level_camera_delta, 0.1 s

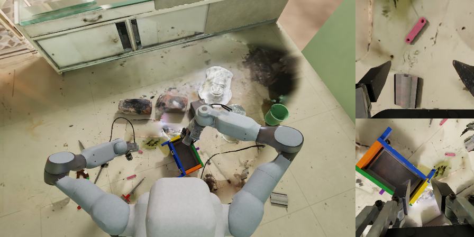R 50 1115 348, -32 94 -12, -89 -25 37, 33. L -311 1400 358, 4 98 17, 17 16 -97, 89. Camera 1509, 2 91 41, 100 -2 0

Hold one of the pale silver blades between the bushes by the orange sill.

R501499500500500500501 L467513510494502510501
